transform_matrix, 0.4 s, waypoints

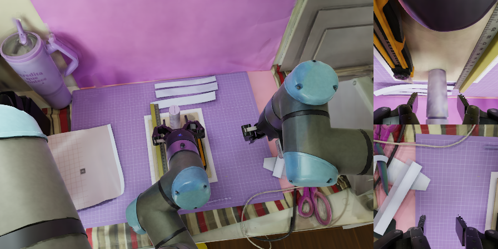R 431 -227 111, 14 1 -99, -7 100 0, 46. L 525 -5 61, 81 6 -58, -8 100 0, 60. Camera 149 2 779, 45 -5 -89, -10 -100 0
right matrix: -0.988 -0.072 0.139 0.431 -0.072 0.997 0.005 -0.227 -0.139 -0.005 -0.990 0.111; gripper: 0.046
left matrix: -0.577 -0.076 0.813 0.525 -0.045 0.997 0.061 -0.005 -0.816 -0.001 -0.578 0.061; gripper: 0.060

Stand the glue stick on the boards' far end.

left matrix: -0.576 -0.074 0.814 0.485 -0.045 0.997 0.060 -0.004 -0.816 -0.002 -0.578 0.105
